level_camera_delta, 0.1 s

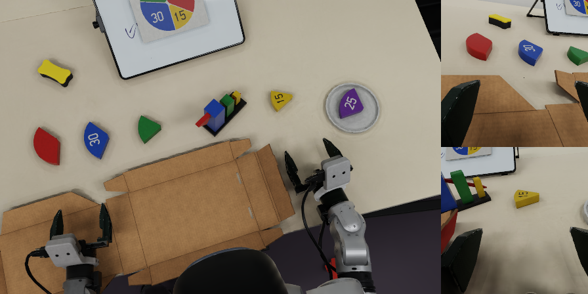R 175 884 279, -36 16 92, 93 9 35, 82. L -267 874 150, -11 14 98, 98 -14 13, 82. Camera 929, 0 95 31, 100 0 0

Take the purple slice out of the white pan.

R510497508492508499500
